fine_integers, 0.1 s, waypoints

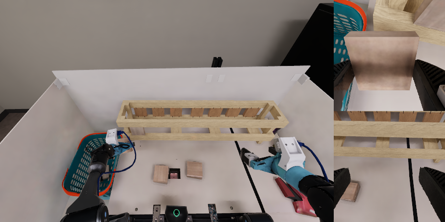R 203 -276 495, 79 4 -61, 4 -100 -1, 95. L 349 325 278, 57 -5 -82, 13 -98 15, 77. Camera -49 71 1009, 67 1 -74, -1 -100 -2
20295,-27636,49468,-27880,-514,-13766,9480,34858,32531,27832,28892,2620,9030,7661

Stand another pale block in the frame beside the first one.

20300,-27642,49475,-27880,-516,-13772,9480,35808,25524,28832,26995,1651,12495,3586
